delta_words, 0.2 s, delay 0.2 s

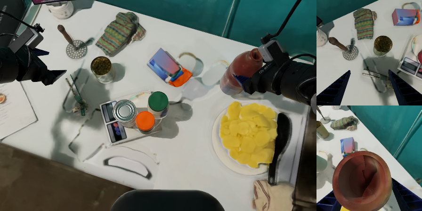R 257 686 280, -46 70 55, 77 0 63, 84. L -316 712 305, 43 79 44, 71 0 -71, 82. Camera 910, 0 97 23, 100 0 0

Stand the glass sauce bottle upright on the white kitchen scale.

R left 54 up 4 away 22 tipaway 0 close 40 L right 0 tipaway 0 close 1
